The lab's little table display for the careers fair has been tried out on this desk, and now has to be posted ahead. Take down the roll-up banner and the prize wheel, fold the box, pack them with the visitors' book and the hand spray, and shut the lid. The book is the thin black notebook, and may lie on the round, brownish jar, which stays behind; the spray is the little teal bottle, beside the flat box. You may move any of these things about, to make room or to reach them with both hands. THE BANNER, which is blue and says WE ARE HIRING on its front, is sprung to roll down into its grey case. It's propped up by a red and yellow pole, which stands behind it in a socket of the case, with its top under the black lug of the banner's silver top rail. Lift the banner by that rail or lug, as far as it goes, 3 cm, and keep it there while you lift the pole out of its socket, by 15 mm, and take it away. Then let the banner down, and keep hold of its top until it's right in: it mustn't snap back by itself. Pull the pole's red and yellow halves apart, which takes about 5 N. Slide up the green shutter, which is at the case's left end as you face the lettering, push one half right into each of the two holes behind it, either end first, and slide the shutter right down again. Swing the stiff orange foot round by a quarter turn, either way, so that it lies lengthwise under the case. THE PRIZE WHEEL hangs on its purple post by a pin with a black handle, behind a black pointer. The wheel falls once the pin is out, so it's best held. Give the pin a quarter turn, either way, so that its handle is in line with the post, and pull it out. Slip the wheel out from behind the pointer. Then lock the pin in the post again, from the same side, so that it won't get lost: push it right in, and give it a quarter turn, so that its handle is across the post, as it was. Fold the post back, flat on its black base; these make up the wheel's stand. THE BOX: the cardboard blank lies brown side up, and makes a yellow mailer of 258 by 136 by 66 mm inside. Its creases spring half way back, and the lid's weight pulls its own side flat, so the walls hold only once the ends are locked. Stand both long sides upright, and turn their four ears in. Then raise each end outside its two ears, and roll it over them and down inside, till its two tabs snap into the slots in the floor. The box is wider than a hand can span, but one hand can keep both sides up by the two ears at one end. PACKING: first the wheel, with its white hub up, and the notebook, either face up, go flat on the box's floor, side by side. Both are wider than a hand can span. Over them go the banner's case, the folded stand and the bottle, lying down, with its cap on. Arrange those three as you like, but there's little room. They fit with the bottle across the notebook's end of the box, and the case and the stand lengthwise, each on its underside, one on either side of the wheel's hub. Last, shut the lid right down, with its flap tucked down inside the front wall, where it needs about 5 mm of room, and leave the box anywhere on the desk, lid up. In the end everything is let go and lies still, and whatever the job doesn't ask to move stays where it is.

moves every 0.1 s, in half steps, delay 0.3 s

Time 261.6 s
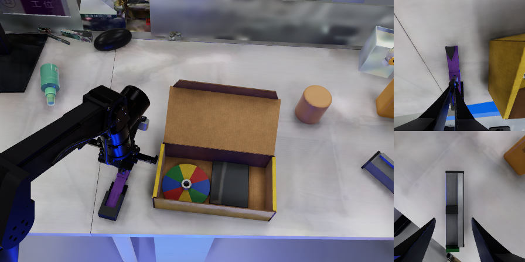C559 R645699339473589537579498562066 L467705349502600502596499470006

L498500498500630504495
L498500498500630504495
L498500498500630504495
L498500498500586502495
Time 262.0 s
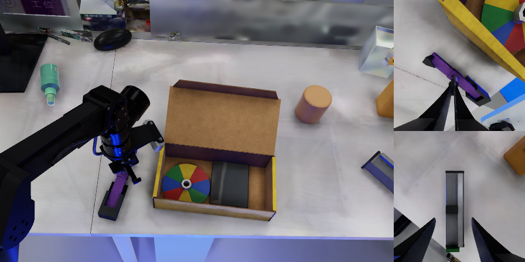C559 R645699339473589537579498562066 L470705349503600500549499413006

L500500498500540502495
L500494496500512502494
L498486496
L498442496
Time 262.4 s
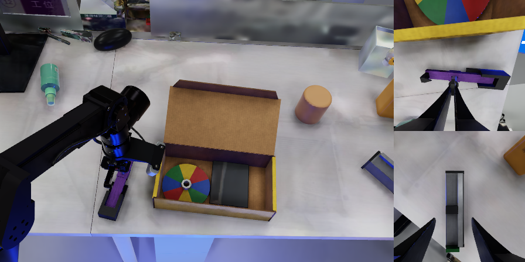C559 R645699339473589537579498562066 L471705348502600498488498401007

L498400496
L510378493502492498494
L517380489502480496494
L527414481500468494494
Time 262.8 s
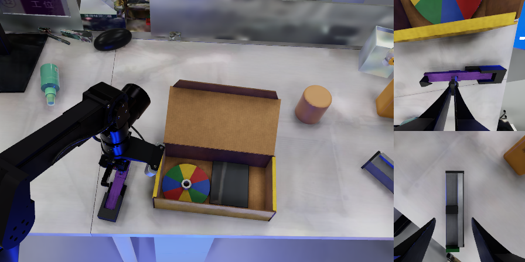C559 R645699339473589537579498562066 L471703347500600497485497401007

L533448478498460494494
L537476478496456494494
L541482482498454492494
L541484484500454492494
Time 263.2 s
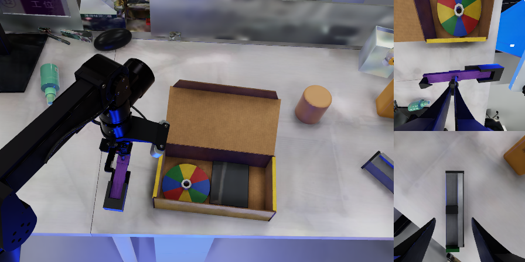C559 R645699339473589537579498562066 L474684347502600498497498400006

L541484486500454492494
L541484486499454490494
L541486484499454490494
L543486486499454490494
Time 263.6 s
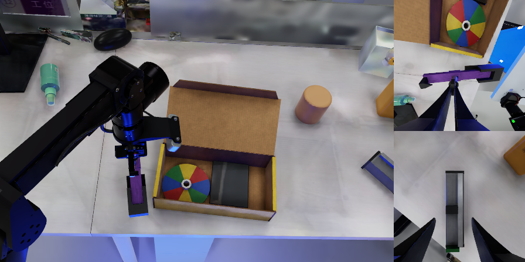C559 R645699339473589537579498562066 L480683345503600497524497403006

L545486488499454490494
L545484488499454488494
L545484488501454488495
L545484488501454488495
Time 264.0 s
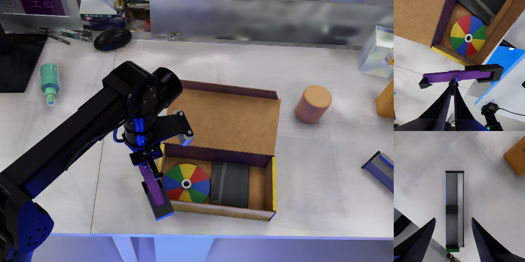C559 R645699339473589537579498562066 L485683343505600498549495413006

L547484488501454488495
L547484488499454488494
L548482490501454488494
L548482490501454488494
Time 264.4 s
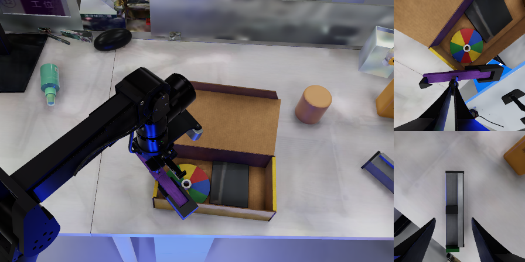C559 R645699339473589537579498562066 L490683341507600499571494430006

L548482490501454488495
L548482490501454488494
L548482492501454488495
L546482492501456488495
